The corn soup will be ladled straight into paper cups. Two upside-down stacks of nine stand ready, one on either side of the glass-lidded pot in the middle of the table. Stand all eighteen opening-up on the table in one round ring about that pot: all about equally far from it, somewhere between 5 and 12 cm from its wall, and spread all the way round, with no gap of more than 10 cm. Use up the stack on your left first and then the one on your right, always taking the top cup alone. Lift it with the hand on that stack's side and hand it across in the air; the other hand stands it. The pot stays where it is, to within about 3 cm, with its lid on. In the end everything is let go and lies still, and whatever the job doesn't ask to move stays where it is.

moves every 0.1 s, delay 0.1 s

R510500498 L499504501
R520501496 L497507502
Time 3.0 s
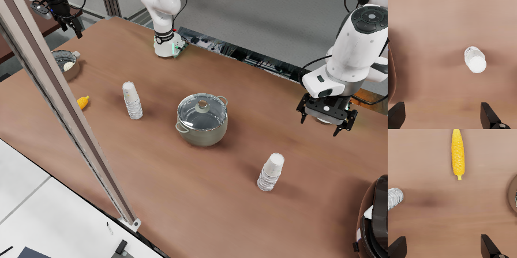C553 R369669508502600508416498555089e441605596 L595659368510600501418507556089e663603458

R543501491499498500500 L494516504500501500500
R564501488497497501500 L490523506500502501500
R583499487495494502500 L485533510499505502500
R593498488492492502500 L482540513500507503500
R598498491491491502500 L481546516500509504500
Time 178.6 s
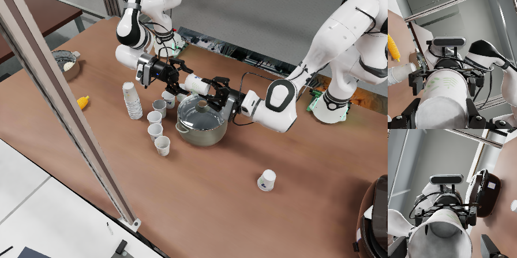C553 R502678440586500448482594470089e462613575 L508679437415500552517406528056e648609453

R500499503
R500499503
R500499503
R500499503
R500499503
R500499503
R500499503
R500500503
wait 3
R500501499500500500460
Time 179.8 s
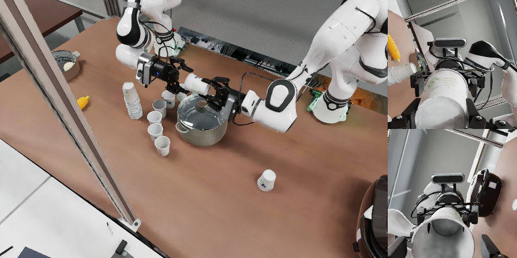C553 R502678440586500448482594471089e462612576 L508679437415500552517406528056e648609453

R500501499500500501460
R500501499500500501460
R500501499500500501460
R500501499500500501460
R500501499500500501460
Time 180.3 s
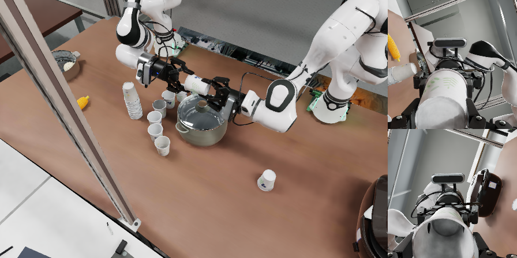C553 R502678440586500448482594471072e462612576 L508679437415500552517406529056e648609453

L499500501500500500533
L499500501500500500533
R492501504 L507500496500500500533
R484501510 L514500491500500500524
R484507530504503502490 L532504479499500498511
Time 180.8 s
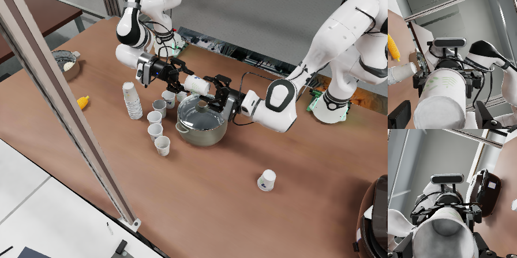C553 R501679441585501448481594471072e461611578 L508679436415500552517406529090e649608453

R486512550508505503490 L547508469498500497500
R496515561516510505490 L558515461494499491500
R507513566521514506490 L562519457491499485500
R515509564524516507490 L558522460488499480500
R520507562526516507490 L552522463486499477500
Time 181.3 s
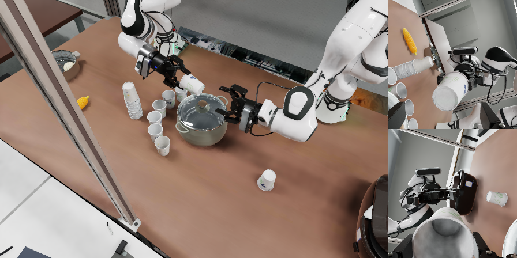C553 R498687455576521438469595494072e455606593 L527685422417516553505407536089e655606454

R519509558526516507490 L547524466484498476500
R517512552526516508490 L544526467484498475500
R517516547526516508490 L543529466484498475500
R517519544527516508490 L543532465484498475500
R515519536523514507490 L542533464484499476500
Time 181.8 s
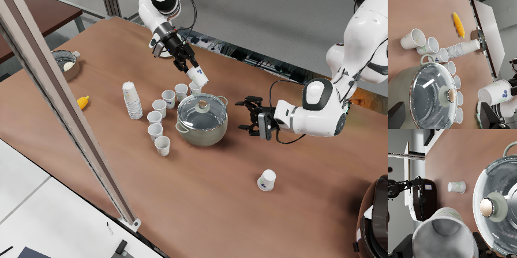C553 R505692475557552436460585534072e447602611 L545695409429553546475420554089e661603458

R514516528519512505490 L528523474488499484500
R511514524516511504490 L527523474488499484500
R509514522514510504490 L517516482492499489500
R507514523515510504490 L522522478490499485500
R503515523515510504490 L515515483493499490500
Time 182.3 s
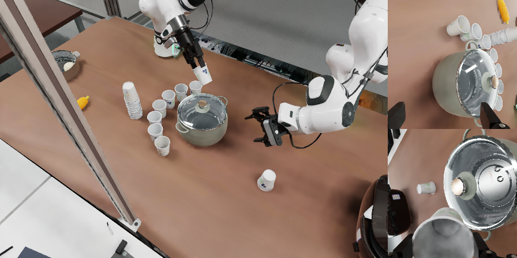C553 R511697483543569442460573556072e450602616 L556704401442573537459435565089e663603460

R504518527517511505490 L521521477490499486500
R501518525516510504490 L515515483493500490500
R502523530520513506490 L521523478490500485500
R504527535524515508490 L525530473488500482500
R506531539528518510490 L530539468486500478500
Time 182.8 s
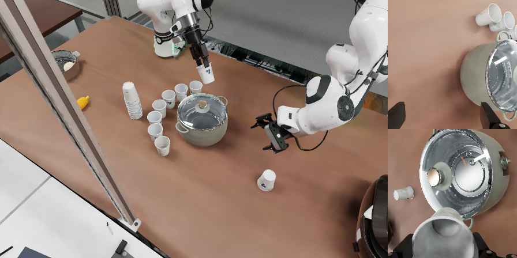C553 R516703492530582451464557574072e458602622 L565711393458587527448453571089e662603459

R507531538530519511490 L529545468485500476500
R508530534530520511490 L526552470485500476500
R509530530530520511490 L523556472485500476500
R511534525529519510490 L518559477487501479500
R514540521528518508490 L514561480489501482500
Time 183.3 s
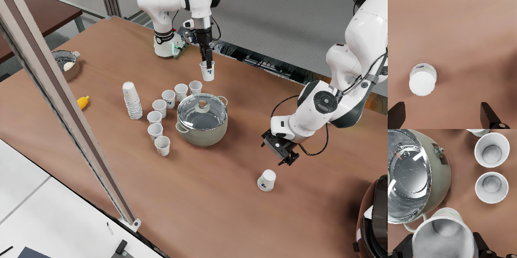C553 R519713509508597477478524594072e465603622 L579726382488599507438487577089e659605455

R514545515524515506490 L509558485493501488500
R513547510520512504490 L505555488495501492500
R510542505515508502490 L502545492498501496500
R506535502511506501490 L500536494499501497500
R504522499508504500490 L499523497
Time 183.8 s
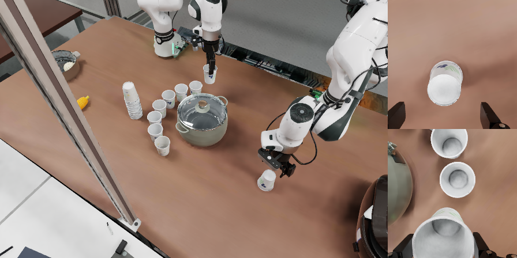C553 R523727515500600495489505599072e467603609 L582743378500600501437499578089e652609449

R502512496505503500490 L498514498
R502505495504503500490 L496508498
R501503495503503500490 L496507498
R501503495503503500490 L496507497
R501504496503502500490 L497507498
